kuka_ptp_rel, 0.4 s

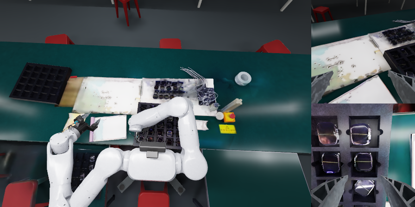R joints 13 -99 -31 -104 17 16 54, 209 109 120, 0 0 -100, 3 100 0, 48. L joints -1 55 6 -127 -63 24 -45, 247 403 316, 75 -32 -59, -37 -93 3, 83. Camera 41 -3 1231, 33 0 -94, 4 -100 1

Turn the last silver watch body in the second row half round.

END
